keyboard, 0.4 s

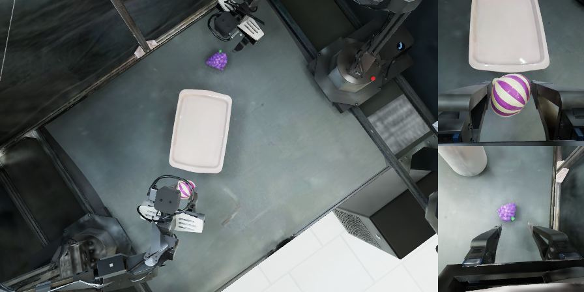R 16 942 382, -43 83 -35, -71 -6 70, 60. L -91 827 -50, 25 71 66, 97 -14 -21, 45. Camera 1007, 0 100 7, 100 0 0

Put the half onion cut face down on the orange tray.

L> d15 f8 w101 k3 q9 j8 x18
